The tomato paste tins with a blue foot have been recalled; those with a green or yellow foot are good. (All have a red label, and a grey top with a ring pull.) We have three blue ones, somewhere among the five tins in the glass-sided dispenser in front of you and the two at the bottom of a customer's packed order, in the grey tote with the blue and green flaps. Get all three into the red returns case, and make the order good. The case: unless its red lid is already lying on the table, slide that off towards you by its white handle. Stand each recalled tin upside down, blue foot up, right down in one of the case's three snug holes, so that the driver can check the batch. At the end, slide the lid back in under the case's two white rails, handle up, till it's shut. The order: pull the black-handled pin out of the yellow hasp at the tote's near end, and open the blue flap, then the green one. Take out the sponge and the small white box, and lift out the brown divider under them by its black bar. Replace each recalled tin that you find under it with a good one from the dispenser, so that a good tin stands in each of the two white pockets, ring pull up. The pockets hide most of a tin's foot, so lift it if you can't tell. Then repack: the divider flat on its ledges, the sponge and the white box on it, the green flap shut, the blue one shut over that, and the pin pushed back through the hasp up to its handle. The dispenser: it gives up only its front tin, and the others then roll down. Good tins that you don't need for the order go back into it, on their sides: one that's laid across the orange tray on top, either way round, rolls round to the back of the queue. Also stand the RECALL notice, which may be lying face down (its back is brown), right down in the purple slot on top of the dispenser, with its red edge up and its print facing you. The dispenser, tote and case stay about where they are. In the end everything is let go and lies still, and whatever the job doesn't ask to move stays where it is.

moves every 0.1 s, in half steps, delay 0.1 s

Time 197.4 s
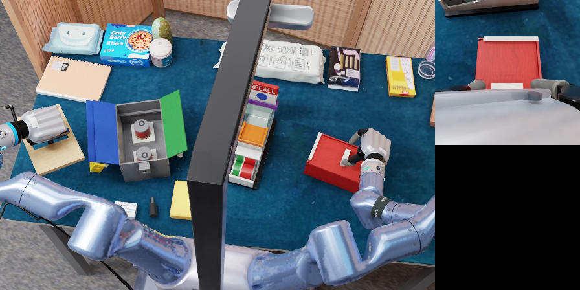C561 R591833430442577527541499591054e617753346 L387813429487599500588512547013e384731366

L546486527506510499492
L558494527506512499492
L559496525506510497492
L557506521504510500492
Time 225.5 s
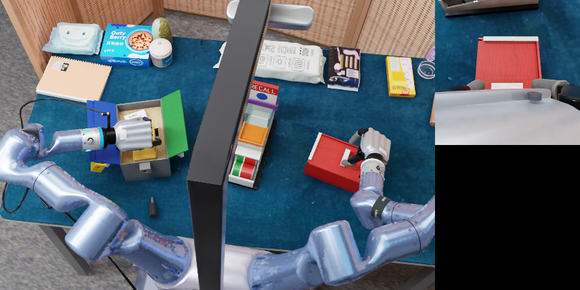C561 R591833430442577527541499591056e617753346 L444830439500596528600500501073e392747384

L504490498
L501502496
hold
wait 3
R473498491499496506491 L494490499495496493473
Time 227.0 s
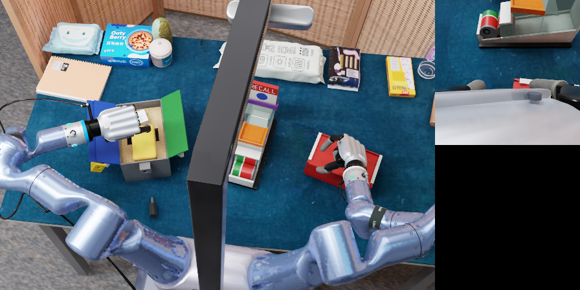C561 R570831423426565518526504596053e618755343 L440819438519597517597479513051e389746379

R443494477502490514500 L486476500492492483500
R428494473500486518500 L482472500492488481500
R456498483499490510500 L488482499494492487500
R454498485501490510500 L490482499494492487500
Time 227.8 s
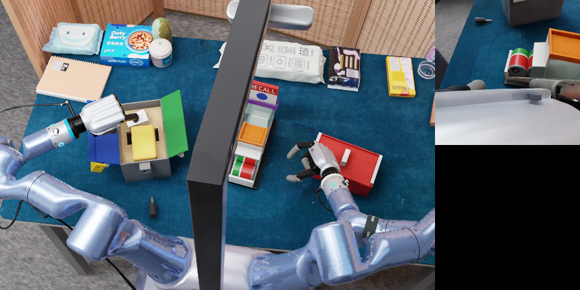C561 R548829415414550505509506599053e617761342 L435810437539591509587460529051e386749375

R440498491500486514500 L486482498490490483500
R424498487500482516500 L482478498490488481500
R455500493501490510500 L490486497494494487500
R453502498499488510500 L490490497494492487500
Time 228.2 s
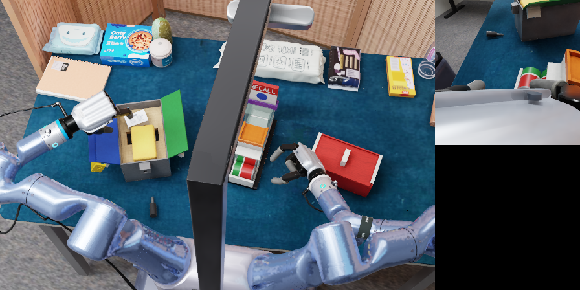C561 R537828414409542497500506600053e616765343 L432807437549587506580453537051e385751373

R439504499500486514500 L485490496490490483500
R423502499500482516500 L483488494488488481500
R454500500501488510500 L490492497493492489500
R454502504501488510500 L489496495493494489500
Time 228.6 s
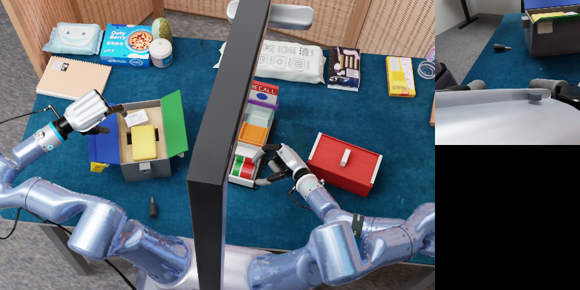C561 R525829413407534488490507599053e613771347 L430805436558582504572447545051e384752371

R441506509502484514500 L485498494488490483500
R424506507500480516500 L481500492486488482500
R452502504501488510500 L489500495491492489500
R450502506501486510500 L489504493491492489500
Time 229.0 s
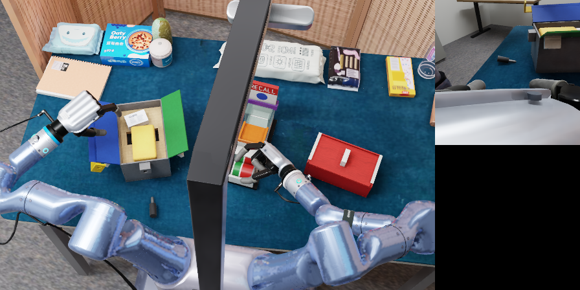C561 R514830415405525479480505598053e609777350 L427804435566576501564444554051e383753368

R439506512500484514500 L485506492486490486500
R425508509502480514500 L483510490484490484500
R450506504503486508500 L489508493491494489500
R452506506503486508500 L487510492491492491500
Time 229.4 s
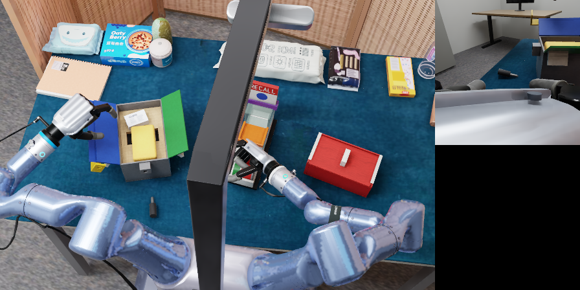C561 R502831416406516469470503595053e602784354 L425805433573569498555444562051e382755366

R439506512500484514500 L483510490486490488500
R425508509504480514500 L482514488482488484500
R450508504507484507500 L487512494489492489500
R479504496506492499500 L485514490484490486500
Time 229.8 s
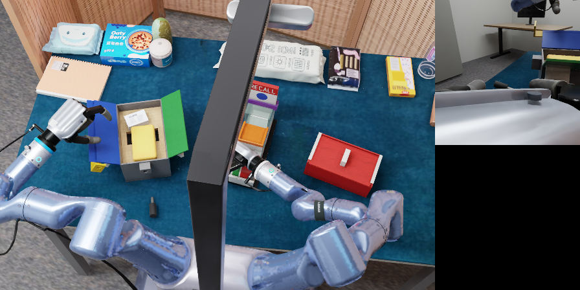C561 R491832419408506460460500592053e594787361 L422807432578562497546445570051e382756363

L476516485477486479500
L472522481473482475500
L472524481475482475500
L472522481475482475500
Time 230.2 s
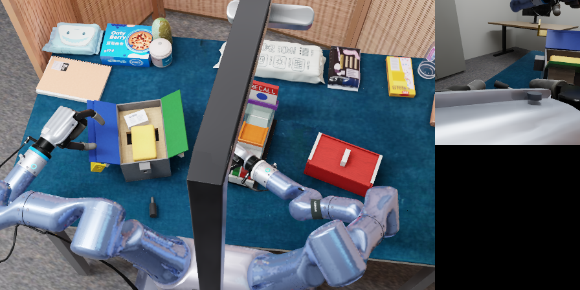C561 R489833418409507458458499591053e593787363 L417810429587549497530451582051e381757360

L472522481473484475500
L474522481473484475500
L472522483473482477500
L472520481473482475500
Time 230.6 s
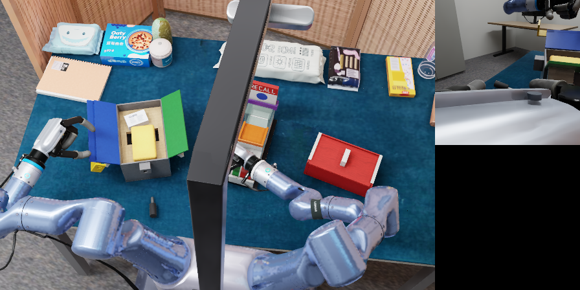C561 R490833418409507459458499591053e593787363 L412813426595531500512464593051e380758356

L472520481473482475500
L472522481473484477500
L472522481473484475500
L472522481475482475500
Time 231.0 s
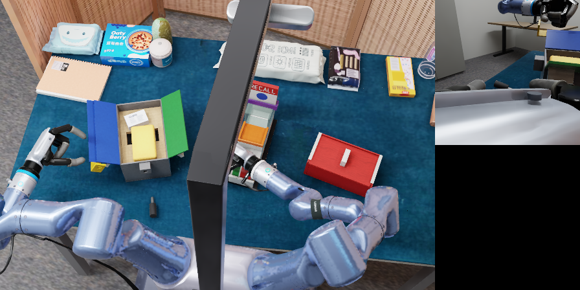C561 R490833418409507459458499591053e593787363 L406817422599514507496482598051e379757353

L472522481473482477500
L477522479475484479500
L483522476477484479500
L498526468484486482500
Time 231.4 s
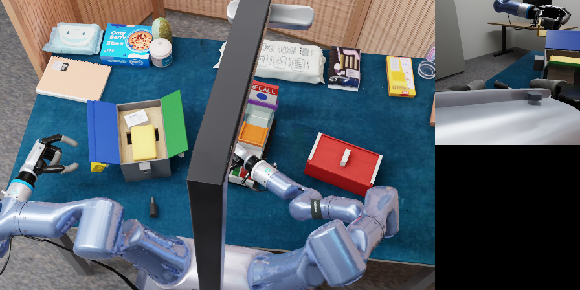C561 R489833418409507459458499591052e593787363 L401821419598499518482501598051e379755350

L508528465488486487500
L527532456495488489500
L535530457499490492500
L528520468499494494500
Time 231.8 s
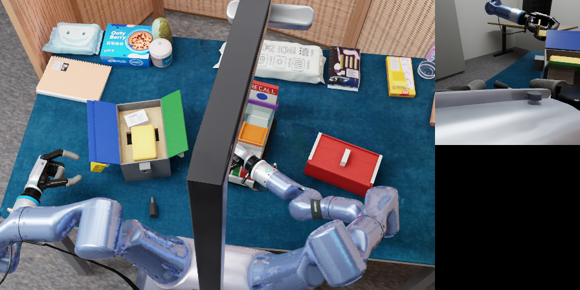C561 R489833418409507459458499591052e593787363 L404827412596492526474509596051e379758346

L523512477504496498500
L524512479504496501500
L524510479504496500500
L518506484
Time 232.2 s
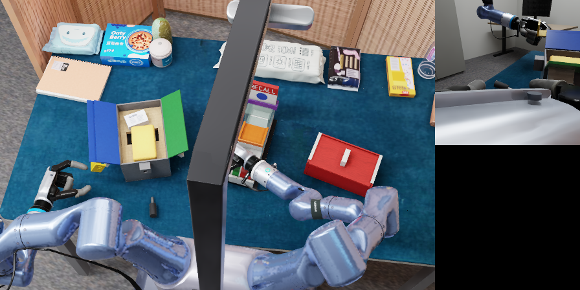C561 R489833418409507459458499591052e593787363 L409830407595491529472508596051e380762342

L516506486504498500500
L513506488
L511506491
L509504491502498502500
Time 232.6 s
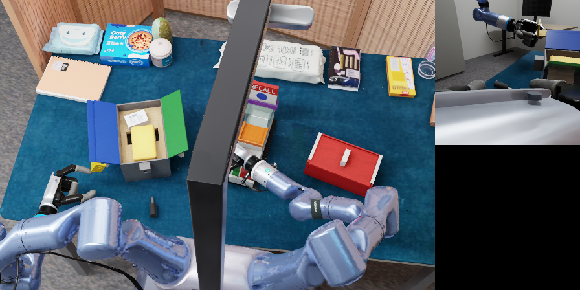C561 R489833418409507459458499591052e593787363 L412831404595490530471506595051e381765340

L511506491
L511504491
L505502493
L501500496
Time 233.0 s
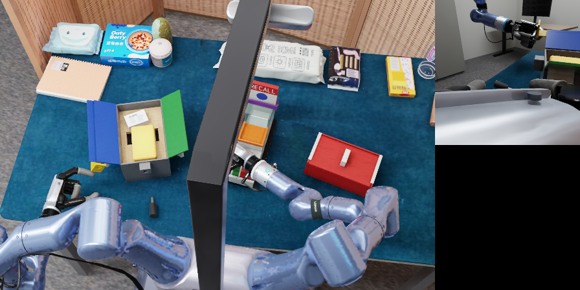C561 R489833418409507459458499591052e593787363 L414832403595491531470505595051e381767338

hold
hold
R484498516
R465496530
R456490536
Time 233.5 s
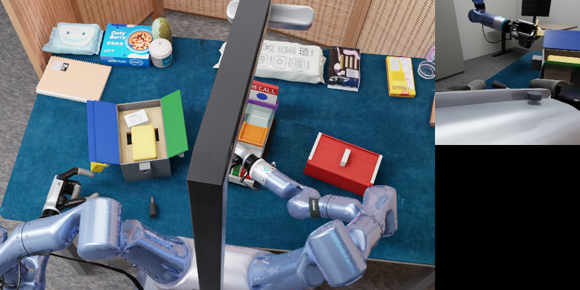C561 R488833420409507459459499591052e591787364 L414832402595491531470505595051e381767338

R458490531
R466482520502494498500
R473476507503490496500
R476474505505490493500
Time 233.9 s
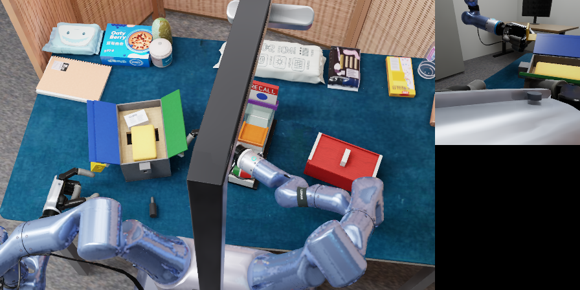C561 R480830425410508456456499590052e585787370 L414832402595491531470505595051e381767338

R474474501505488493500
R471476497507486493500
R469480498509484491500
R470486500512482486500
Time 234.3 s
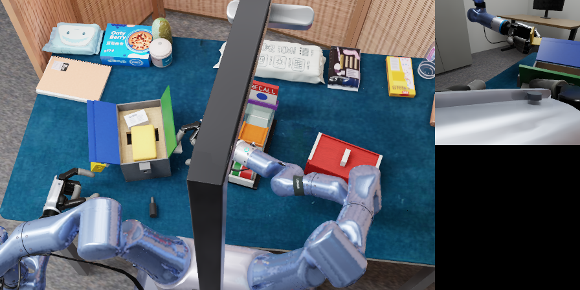C561 R475825425415514449449497586052e582781375 L414832402595491531470505595051e381767338

R472492499516478482500
R472498499518476480500
R472500501521474475500
R474502501523474475500
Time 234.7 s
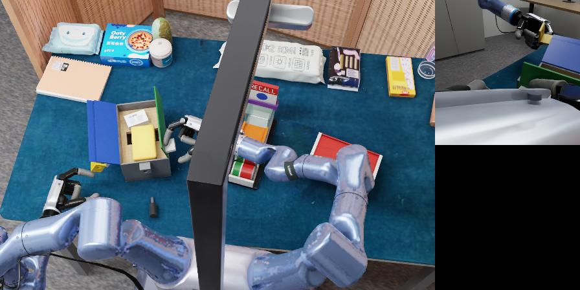C561 R469823425426529439436496577052e576771383 L414832402595491531470505595051e381767338

R474504501523474475500
R476512499521474475500
R476514501523474473500
R480518502523474473500
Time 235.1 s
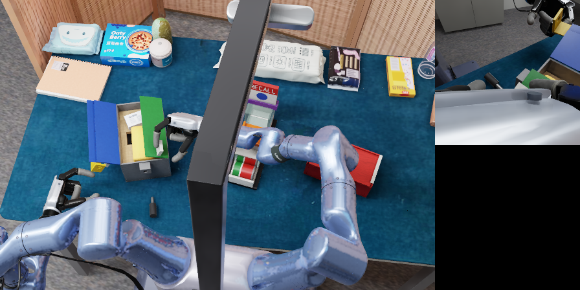C561 R463824425444549433423498564052e563759389 L414832402595491531470505595051e381767338

R480520502523474473500
R484522502519478475500
R486524500518480480500
R490488499511488489500
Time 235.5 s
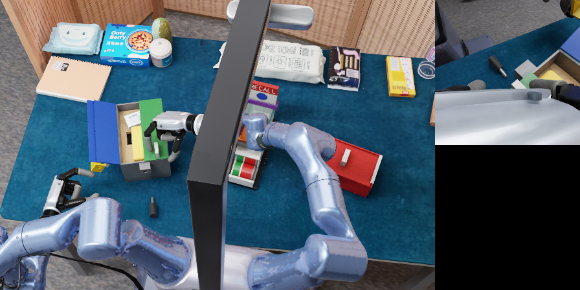C561 R459828426464566434414505551052e550752390 L414832402595491531470505595051e381767338

R494450497503496496500
R497458504
R499486504
hold
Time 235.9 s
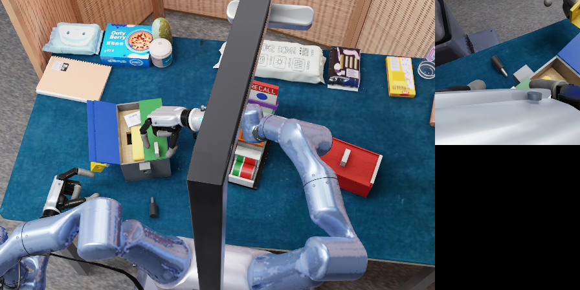C561 R458823426468569435413506549052e548746390 L414832402595491531470505595051e381767338

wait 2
R528486497503500506514 L506500513
R554474493503502512514 L511498527
R568466498500508516506 L515496537
R546476496499506512500 L509494527
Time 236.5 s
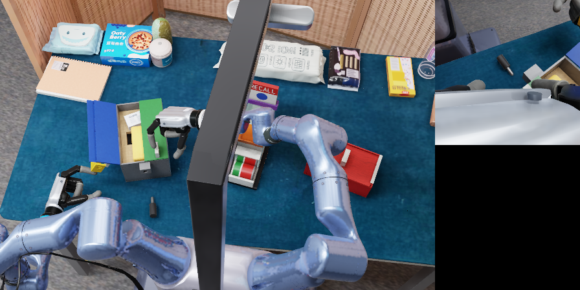C561 R465820424465569436413501549056e557745390 L415832405595491531470505595051e381767340

R546476496499506512500 L509494525
R555472491502506514500 L509494527
R568468496500510514500 L514492533
R544476497499506510500 L509494523
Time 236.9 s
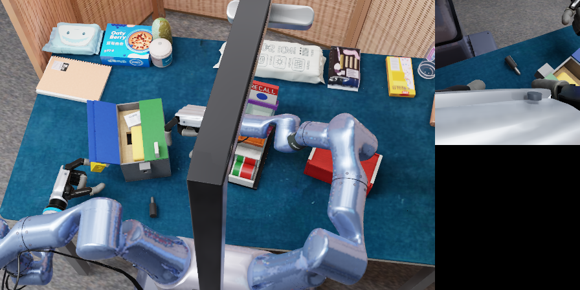C561 R476815423457566438415493552056e573745388 L417831410595491531470505595051e381766342

R546480496503506510500 L510490513502504500500
R557478489505508511500 L509486509502506502500
R572476493503512512500 L513480510502506504500
R546482494501508508500 L511484509
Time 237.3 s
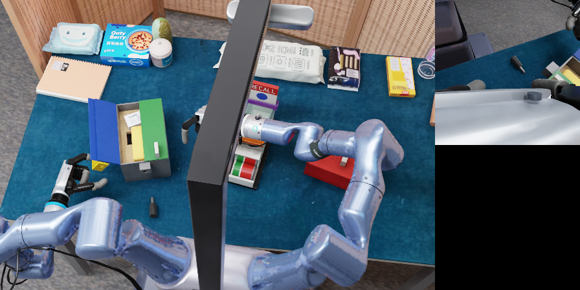C561 R487811421450564442418486556056e586746383 L419830413596492528472504596051e380765344

R548486494503510506500 L513486506502506500500
R559484489505512507500 L515486504502508502500
R574484493505516509500 L517482504500508504500
R548486494503512506500 L513486504
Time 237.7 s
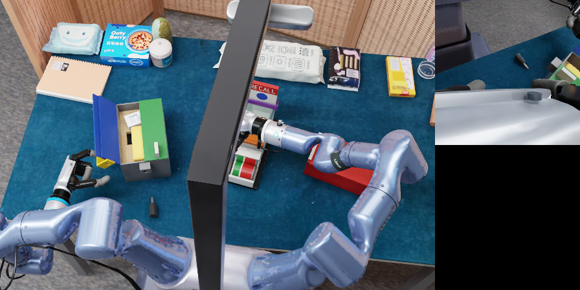C561 R499808419443563448423480561056e597746376 L421827413597494524476502597051e380762346

R548490494504514503500 L515488504500506502500
R559490491507516505500 L519490506502510504500
R575492491505520505500 L521488506502510504500
R549492492504514503500 L515492504500506502500
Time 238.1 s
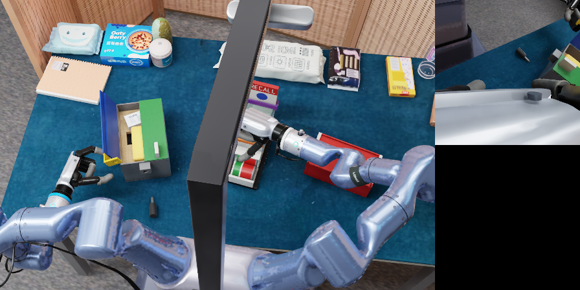C561 R510807418436564457431476568056e606747366 L425825414598496519481501598051e379760347

R547494492506514503500 L512494503501508506500
R559494489508518503500 L512496503502512514500
R575496489508524501500 L512494503502512516500
R551496492504516501500 L510496503501508510500
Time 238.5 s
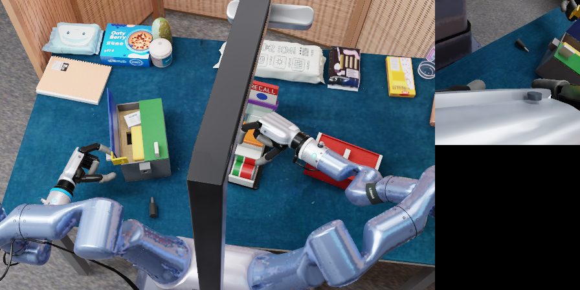C561 R522806415431565468439471574056e613747356 L427824415599503513487499599051e379757349

R549496492504516503500 L510498503501510512500
R561496488508518501500 L510498503502512518500
R575500485506522501500 L510498503502512520500
R551500490504516501500 L508498503501508512500
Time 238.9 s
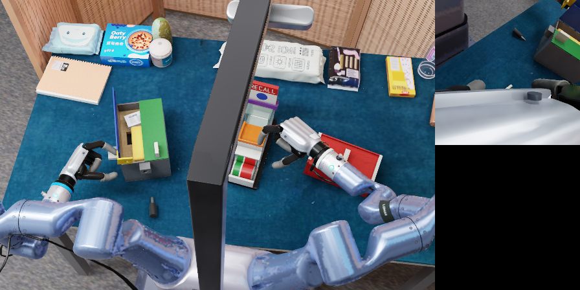C561 R534805413427565480449467579056e617747345 L428824415599514506494496600051e379753352

R551502490504516500500 L508498503501510512500
R561498487508520497500 L508500503504512518500
R575500485508522497500 L511498505504512520500
R551500488504516500500 L508500503501508512500
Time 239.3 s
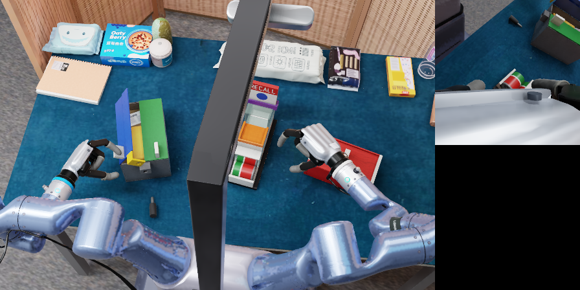C561 R546805411426567493459464584056e619746336 L430824415597526499502494600051e379750354

R551502490504516498500 L508500503501510512500
R561502487505520495500 L508502503504512518500
R574502483505522495500 L509502505505512522500
R549500488504516498500 L506502503504508514500
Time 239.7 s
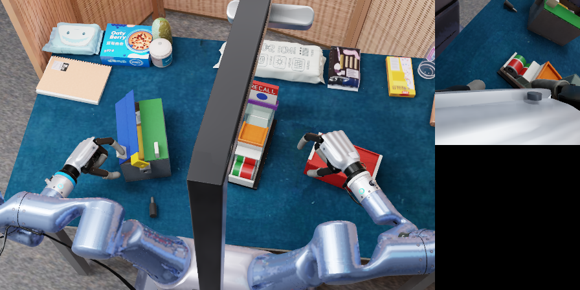C561 R557806409427568505469461587056e620745327 L431824416593537493511492599051e379747356

R551502488503516496500 L506502503503508512500
R561502485503520496500 L507504505504510518500
R574506483503524492500 L507504505504512520500
R551504488503516494500 L504502503503508512500
